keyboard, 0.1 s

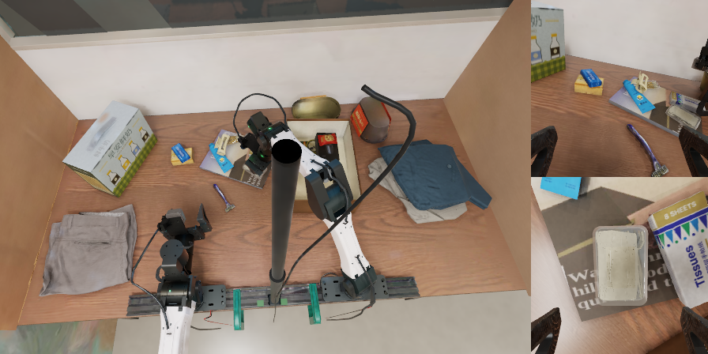R -33 921 547, -22 96 17, 60 0 80, 86. L -253 835 328, -7 16 98, 98 -19 10, 94. Camera 1007, -1 88 47, 100 2 0

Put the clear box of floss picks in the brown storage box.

R> f4
